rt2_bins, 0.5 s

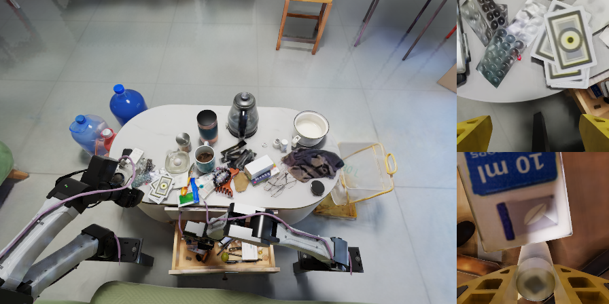R 79 72 -212, 3 19 -98, 99 -11 1, 24. L 178 310 115, 38 -18 -91, -42 -91 0, 66. Camera -106 -44 901, 50 3 -87, 4 -100 -1

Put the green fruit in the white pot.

0 128 128 128 127 128 127 115 128 128 128 128 128 128 77
